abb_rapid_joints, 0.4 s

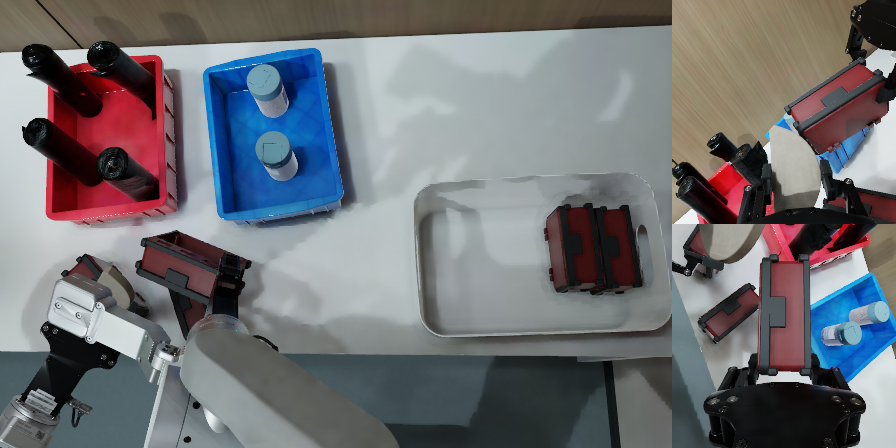R joints 103 22 -113 -86 75 46 2, 548 -2 213, 48 26 -84, 86 -31 40, 46. L joints -66 51 111 -96 -42 -23 39, 531 137 193, 89 -46 -3, -43 -79 -43, 45. Camera 459 -194 861, 25 10 -96, 4 -100 -9
T_ROB_R: MoveAbsJ [102.9,22.3,-112.6,-85.6,74.8,46.3,1.5], vmax, fine, tool0;
T_ROB_R: g_MoveTo 46.0;
T_ROB_L: MoveAbsJ [-65.8,51.3,110.7,-96.4,-41.6,-22.7,39.1], vmax, fine, tool0;
T_ROB_L: g_MoveTo 45.4;

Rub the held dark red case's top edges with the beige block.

T_ROB_R: g_MoveTo 0.2;
T_ROB_L: MoveAbsJ [-65.6,49.1,110.4,-94.0,-41.7,-23.2,38.9], vmax, fine, tool0;
T_ROB_L: g_MoveTo 41.4;
